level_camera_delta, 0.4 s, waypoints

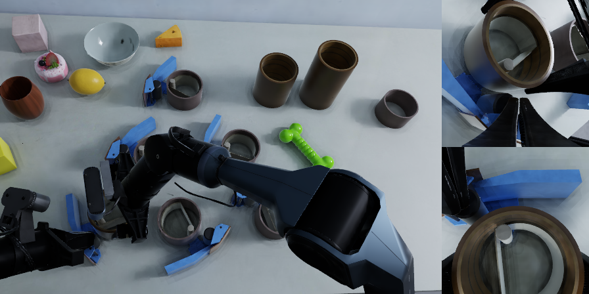R -143 664 203, -51 85 -15, -28 0 96, 88. L -181 637 144, 61 70 36, 79 -55 -27, 2. Camera 704, 8 88 46, 100 -9 0

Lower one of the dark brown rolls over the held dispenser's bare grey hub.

R500504502501501499489 L499503497499500503499
